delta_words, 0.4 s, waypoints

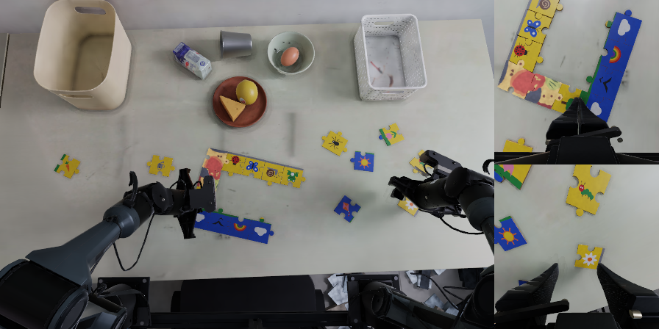R 407 794 81, -1 100 0, 89 0 -45, 67. L -113 820 71, 35 94 5, 10 1 -99, 0. Camera 834, 0 98 21, 100 0 0

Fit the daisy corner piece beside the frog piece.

R right 20 down 5 near 1 cw 9 open 1 L left 2 down 4 near 3 tipnear 1 tipleft 1
